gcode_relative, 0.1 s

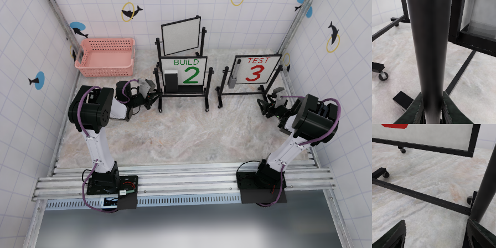R 364 -376 78, 87 41 -28, 42 -91 -2, 59. L 414 124 78, 54 -80 -27, -82 -57 1, 16. Camera -200 29 881, 48 -3 -88, -4 -100 2

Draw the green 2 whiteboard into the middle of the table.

T1 G91 G1 X0.0 Y0.0 Z0.0 A0.0 B0.0 C0.0 S58.4
T2 G91 G1 X-0.1 Y0.9 Z-3.2 A0.3 B0.6 C0.3 S40.1
